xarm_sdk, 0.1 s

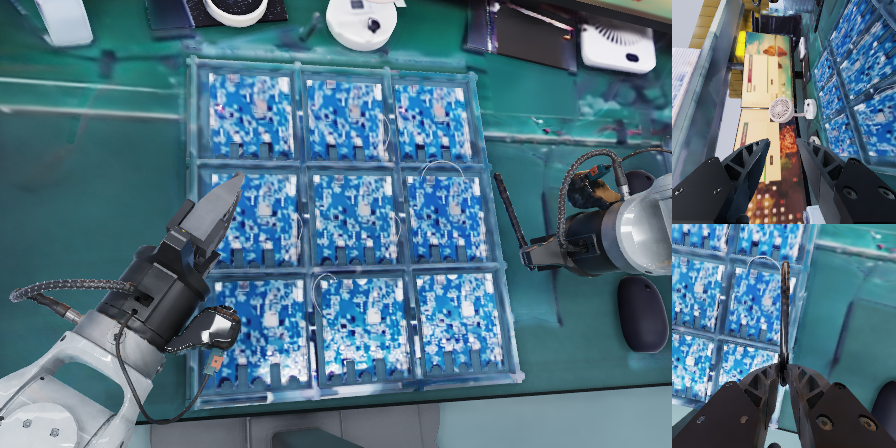R 289 -206 104, 12 7 -99, 19 -98 -5, 11. L 335 178 211, 83 -55 -11, -10 4 -99, 33. Camera 158 199 717, 27 -22 -94, -6 -97 22
right.set_servo_cartesian([289.4, -205.7, 103.7, -177.1, -7.4, 10.6])
right.set_gripper_position(115)
left.set_servo_cartesian([335.3, 177.6, 211.3, -96.3, -1.2, -123.4])
left.set_gripper_position(351)

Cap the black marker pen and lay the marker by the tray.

right.set_servo_cartesian([283.3, -239.1, 94.5, -177.4, -8.9, 7.6])
right.set_gripper_position(0)
left.set_servo_cartesian([335.3, 177.6, 211.3, -96.1, -1.2, -123.4])
left.set_gripper_position(366)
